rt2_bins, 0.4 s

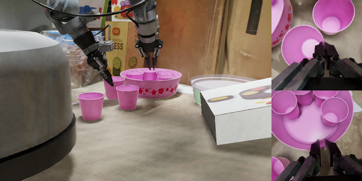R 463 -50 123, 46 23 -86, 47 -88 2, 13. L 321 11 78, 35 -37 -86, -86 -49 -14, 3. Camera -255 -643 291, 70 66 -26, 69 -73 1

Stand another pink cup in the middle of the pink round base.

0 87 113 122 142 134 115 225 135 128 159 128 128 130 255
